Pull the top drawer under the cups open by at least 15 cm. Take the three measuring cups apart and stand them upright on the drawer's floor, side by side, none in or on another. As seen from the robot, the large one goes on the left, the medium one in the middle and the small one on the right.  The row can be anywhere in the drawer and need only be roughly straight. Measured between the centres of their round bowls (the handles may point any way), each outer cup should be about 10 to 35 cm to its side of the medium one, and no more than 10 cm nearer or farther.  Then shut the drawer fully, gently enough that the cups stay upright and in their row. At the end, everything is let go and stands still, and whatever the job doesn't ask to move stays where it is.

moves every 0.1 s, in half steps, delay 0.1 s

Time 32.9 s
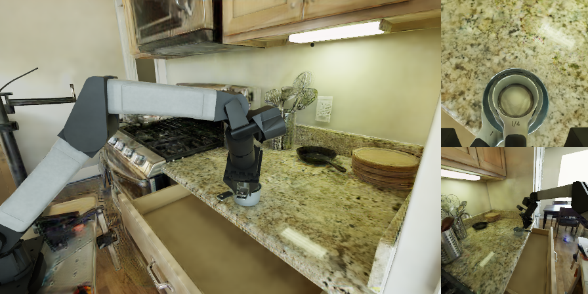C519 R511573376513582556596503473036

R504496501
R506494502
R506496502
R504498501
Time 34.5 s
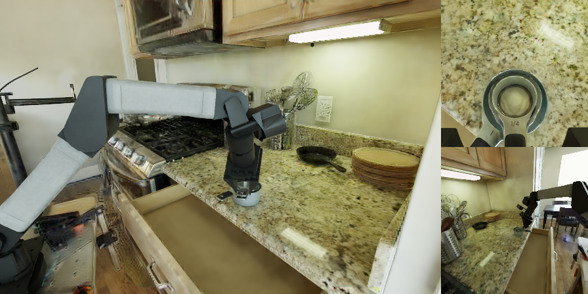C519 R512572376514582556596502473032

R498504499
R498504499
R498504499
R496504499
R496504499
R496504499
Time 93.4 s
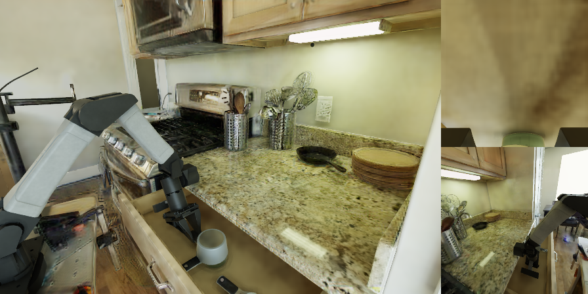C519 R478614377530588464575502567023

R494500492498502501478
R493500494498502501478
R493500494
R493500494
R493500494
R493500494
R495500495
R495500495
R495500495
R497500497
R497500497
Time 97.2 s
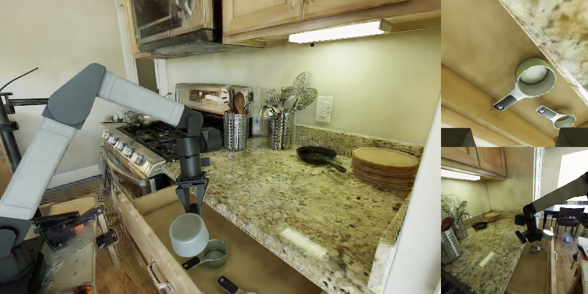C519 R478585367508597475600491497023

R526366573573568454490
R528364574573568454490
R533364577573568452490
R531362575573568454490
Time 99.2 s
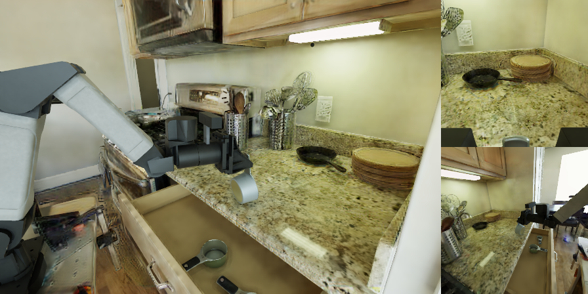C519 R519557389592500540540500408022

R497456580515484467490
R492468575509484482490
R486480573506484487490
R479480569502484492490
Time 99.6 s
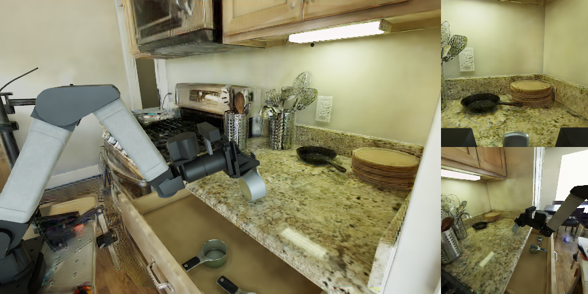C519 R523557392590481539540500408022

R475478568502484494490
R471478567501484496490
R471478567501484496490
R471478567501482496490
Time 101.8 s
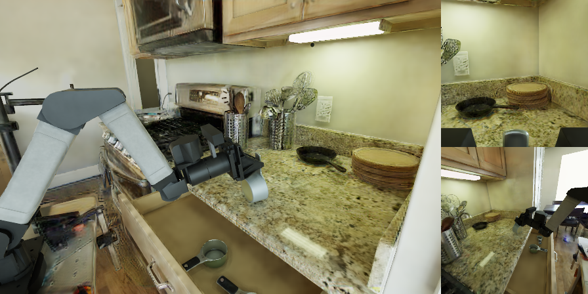C519 R525557390591479536538503407023

R534440551501492473490
R539440556502492469490
R533442561502490469490
R513442558499490475490
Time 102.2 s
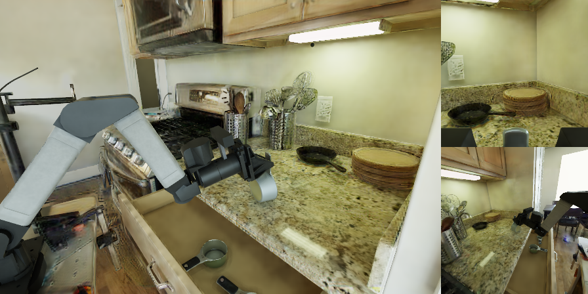C519 R533557391590474535536503407022

R505446557500488477490
R503448559500488477490
R505452559500488477490
R500454560499488481490
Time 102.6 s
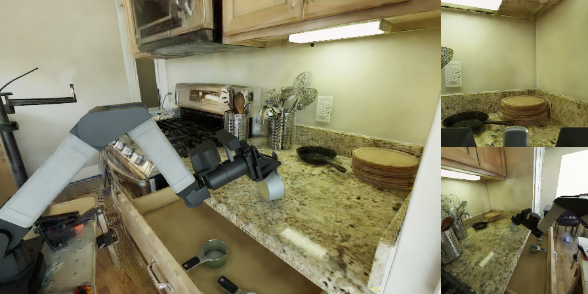C519 R538557392589468534536501407023

R494454559498488483490
R491460558497486487490
R489466557497486487490
R487470556497486489490
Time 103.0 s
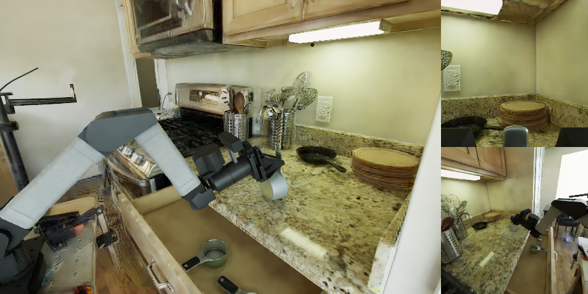C519 R540557393587465533536501407023

R487474556496488491490
R485474556496488491490
R483474555496488493490
R481474555496486493490
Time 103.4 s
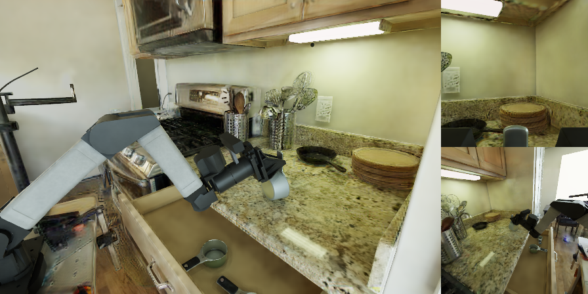C519 R541557393587463533536501407023

R481474555496486493490
R481474555496486493490
R481474555496488493490
R481474555496488493490
R481474555496488493490
R481474555496486493490
R481474555496486493490
R481474555496486493490
R481474555496488493490
R481474555496488493490
R500500500500500500490
hold
R498498506
R493498517
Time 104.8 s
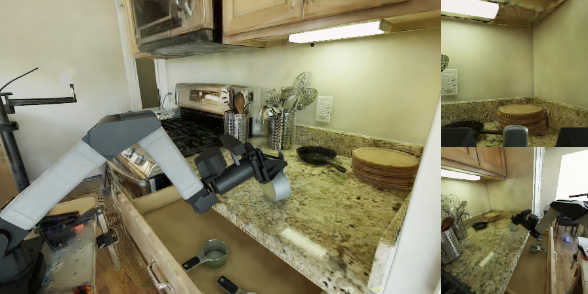C519 R542557390587462531535503406023

R489498532494496500490
R488498536494496500490
R488496536494496498490
R486490536494496498490
R488486536494494500490
R488480536494496500490
R486472536494496498490
R486472536494496498490
R486472536494496498490
R486472536494496498490
R486472536494496498490
R486472536494496498490
R486472536494496498490
R486472536494494498490
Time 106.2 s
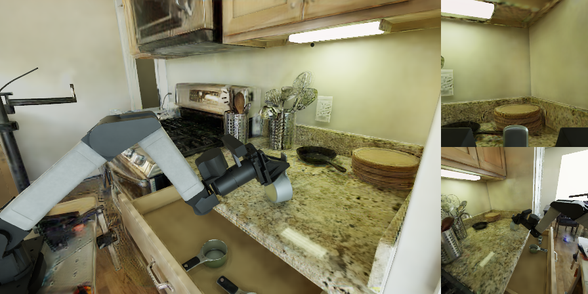C519 R543557389587462530534503406023

R486472536494494498490
R486472536495496496490
R486472536495496496490
R486472536495496496490
R486472536494494498490
R486472536494494498490
R500500500500500500490
hold
R499500504
R495502517
R490500530494496500490
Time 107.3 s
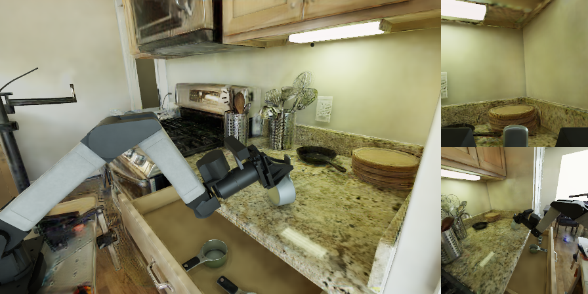C519 R544557385588461528532506406023

R489500534494496500490
R489500534494496500490
R488496538494496500490
R486492542494494500490
R486492542494494500490
R486492542494494500490
R486490542494494500490
R486490542494494500490
R486490542494494500490
R486490542494494500490
R486490542494494500490
R486490542494494500490
R486490542494494500490
R486492542494494500490
R486490542494494500490
R486490542494494500490
R486490542494494500490
R500500500500500500490
hold
R498502506
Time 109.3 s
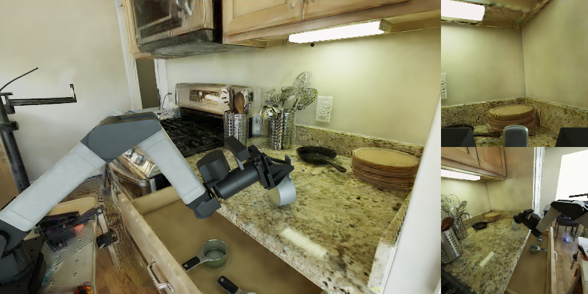C519 R545557383588461527532507406023

R495502517
R492502531494496500490
R491500535492496500490
R491500533492496500490
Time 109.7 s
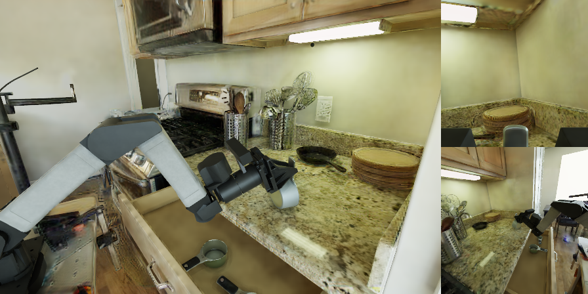C519 R545557381589461525531509405023

R491500533492496500490
R491500533492496500490
R491500533492496500490
R491500533492496500490
R491500533492496500490
R491500533492496500490
R491500535492496500490
R491500535492496500490
R491500533492496500490
R491500533492496500490
R489484539492496500490
R486468544492496500490
R484446550492496500490
R480426557492496500490
R476408566491494495490
R469392575491492489490
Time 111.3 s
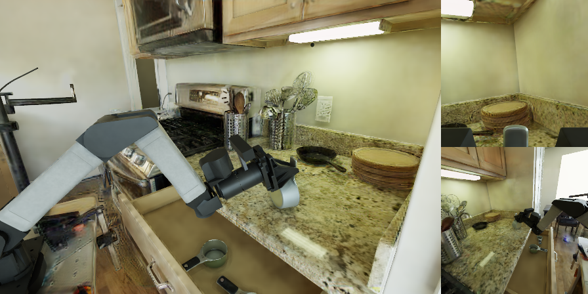C519 R547557380591466524529510405023

R462382587487488486490
R462384585490486483490
R462384579495484480490
R459370588494480478490
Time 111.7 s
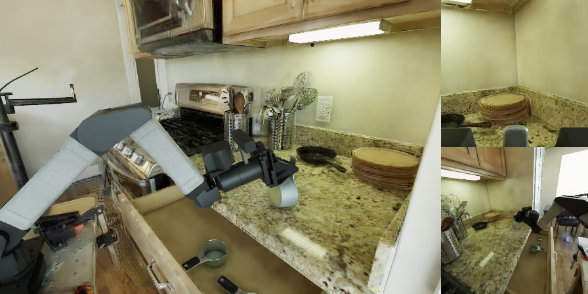C519 R547557382593472525527505404023

R460370586496480478490
R458372584498480477490
R460372578501482475490
R461372576502482476490
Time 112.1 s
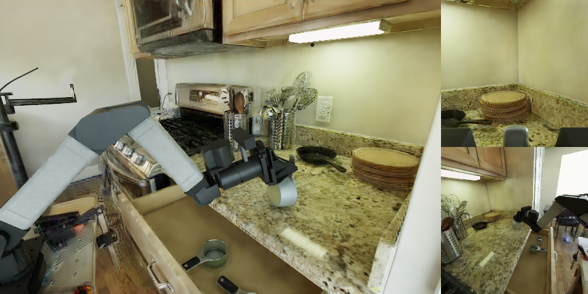C519 R547557383593475526527503404023

R461372576502482476490
R461372576502482476490
R465374567504482476490
R471368552502486476490
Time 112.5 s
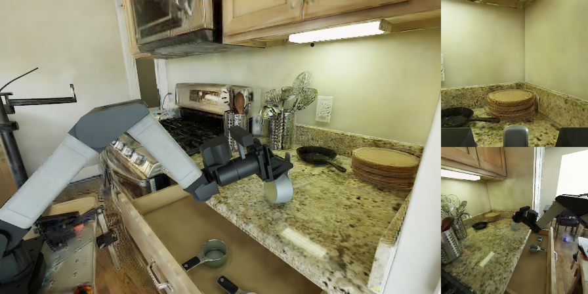C519 R544557390592476530532501405023

R479362530501490475490
R490380508500496477490
R497406497503500482490
R499426496504502486490
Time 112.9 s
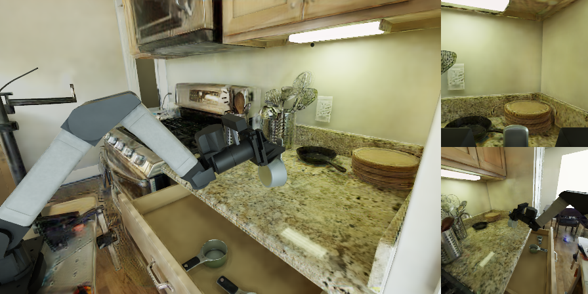C519 R541548396589472537538498407023

R500430494504502486490
R500426494504502485490
R500426494506502485490
R500428494506502485490
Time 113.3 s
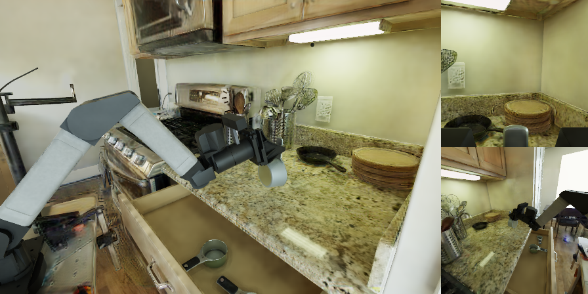C519 R541548396589472537538497407023

R501440496506502487490
R501458496505502491490
R503482497
R503500497
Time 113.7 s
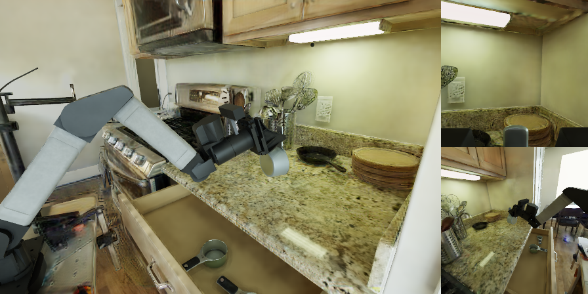C519 R541539396587466536538497407023

R502508499
R502508499
R502508499
R502508499
R502508499
R502508499
R502508499
R502508499
R502508499
R504526499
R508546502502498501490
R513572506
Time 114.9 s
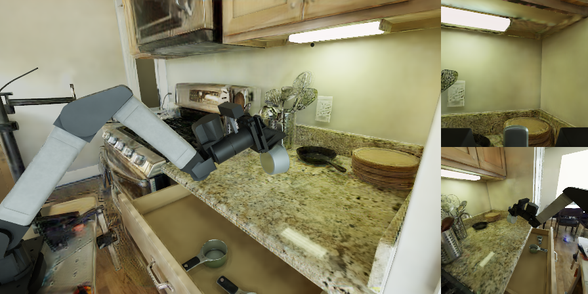C519 R541537396586463536538497407023

R516602509502496509490
R514604508501496511490
R511590507501496511490
R509568506502496507490
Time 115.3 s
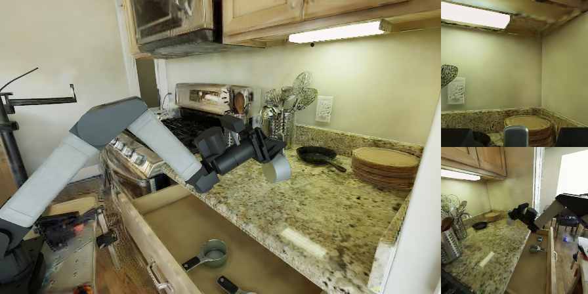C519 R542546397585462536538498407023

R507552506
R505552504501498504490
R503556503500498508490
R503558503498498508490
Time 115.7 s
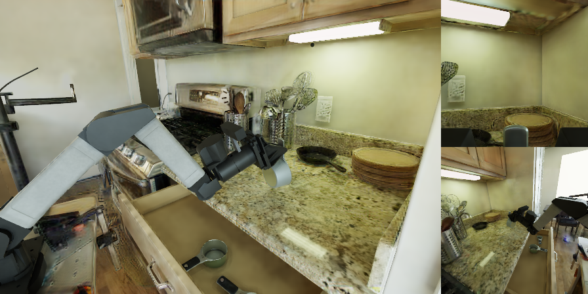C519 R543550397585460535538499408023

R503556503498498508490
R501556502500498508490
R501554502500498508490
R501548502500498508490
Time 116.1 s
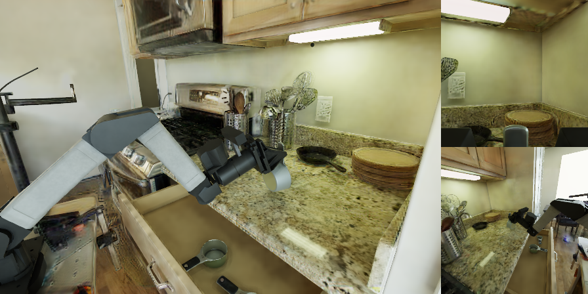C519 R543552397585461535538499408023

R501544502498498508490
R501540502498498508490
R501538502500498506490
R501538502500498506490
R501538502500498508490
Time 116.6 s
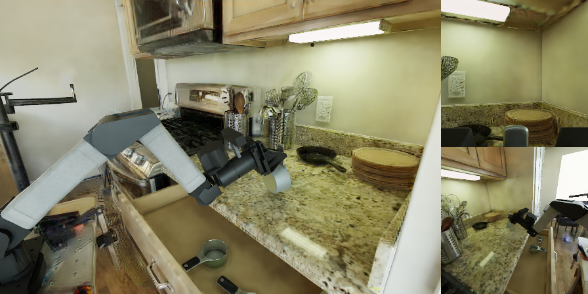C519 R543554397585461535538499408023

R501536502498498508490
R499522502
R499514502
R500510500
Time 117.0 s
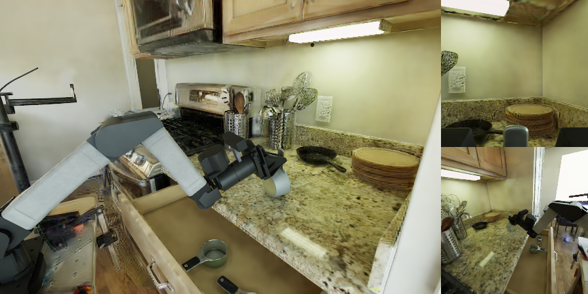C519 R543557397585462536538500408023

R500508500
R500508500
R500508500
R500508500
R500508500
R500508500
R500506500
R500508500
R500506500
R500506500
R496512499499500502507
R493520496
R485524494
R479530492499500504500
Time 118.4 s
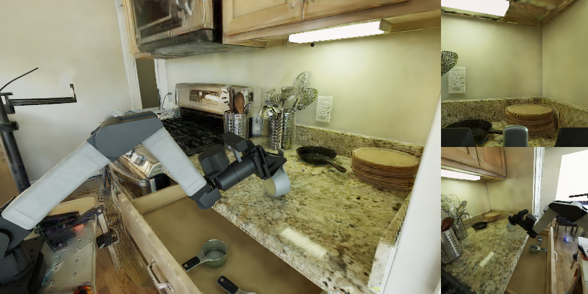C519 R543557397585462536538500408024

R470530488496500507500
R464528486494500513500
R459530483494500515507
R459528483494500515500
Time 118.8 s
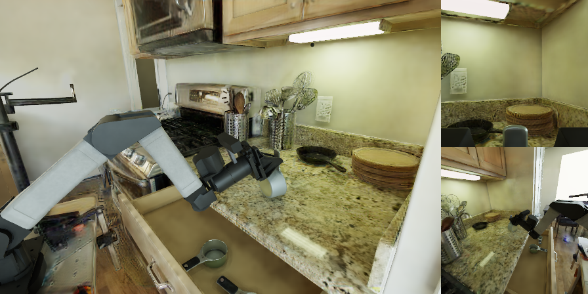C519 R539557396585462536539500408024

R470528488494500513500
R473528486494500513500
R473528486494500513500
R473528486494500513500
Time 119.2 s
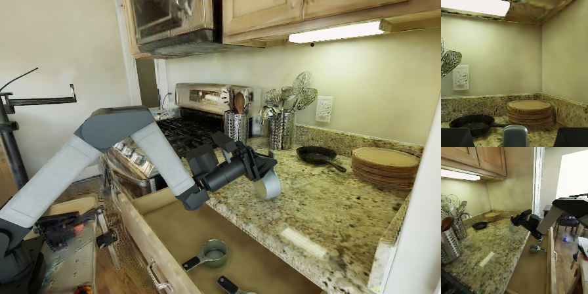C519 R535557394586465536539500408024

R476528489495500511500
R476528489493502511500
R474528489493502511500
R475528487492502512500
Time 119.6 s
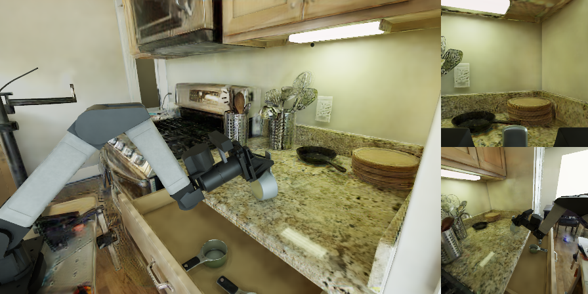C519 R533557393587467537539501408024

R476528489495502511500
R482528491495500511500
R486528492495502509500
R487526494495502509500
